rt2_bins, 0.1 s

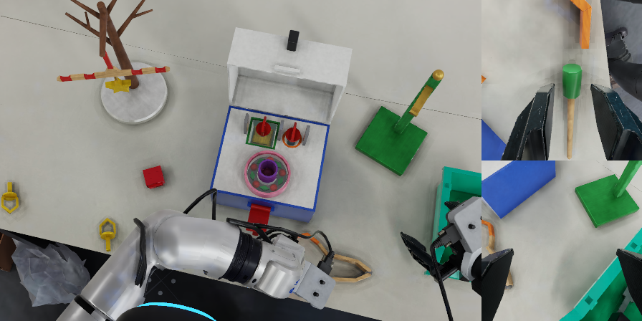R 287 -294 140, 56 54 -63, 68 -73 -2, 81. L 190 -84 18, 0 3 -100, -94 34 1, 29. Camera 74 -52 946, 30 6 -95, 18 -98 0

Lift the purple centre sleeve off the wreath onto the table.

0 128 128 128 128 128 128 1 128 128 136 128 127 129 160
